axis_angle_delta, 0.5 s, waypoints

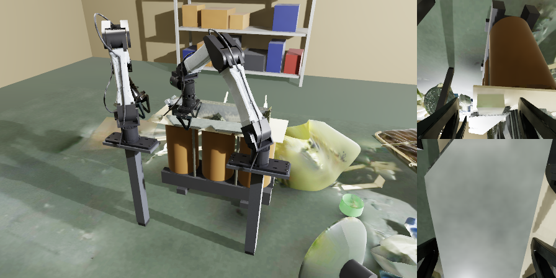R 244 98 433, 9 1 -100, 100 0 9, 97. L 234 320 449, 5 -47 -88, 99 12 -1, 63. Camera -820 -340 986, 83 28 -49, 32 -95 0

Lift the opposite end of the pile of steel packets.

right position: -0.5 -1.1 -1.0; rotation: -0.74 0.63 -0.24 2.1; gripper: 9.8
left position: 0.0 0.0 0.0
